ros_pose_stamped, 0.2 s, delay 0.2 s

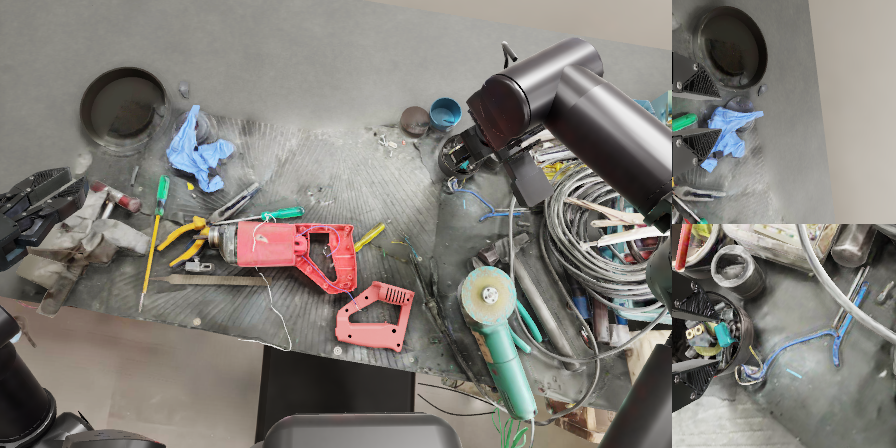R 532 -199 46, 13 0 -99, -55 83 -7, 36. L 374 439 221, 75 -33 -58, -38 -92 3, 27. Camera 215 24 866, 19 2 -98, 9 -100 0
right_pose: {position: {x: 0.5319, y: -0.1989, z: 0.0459}, orientation: {x: -0.291, y: 0.955, z: -0.019, w: 0.063}}
right_gripper: {position: 0.0360}
left_pose: {position: {x: 0.3735, y: 0.4388, z: 0.2209}, orientation: {x: 0.872, y: -0.166, z: 0.448, w: 0.104}}
left_gripper: {position: 0.0273}

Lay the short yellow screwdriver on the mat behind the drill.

right_pose: {position: {x: 0.5220, y: -0.1890, z: 0.0790}, orientation: {x: -0.394, y: 0.917, z: -0.018, w: 0.063}}
right_gripper: {position: 0.0299}
left_pose: {position: {x: 0.3736, y: 0.4387, z: 0.2208}, orientation: {x: 0.872, y: -0.166, z: 0.448, w: 0.105}}
left_gripper: {position: 0.0267}
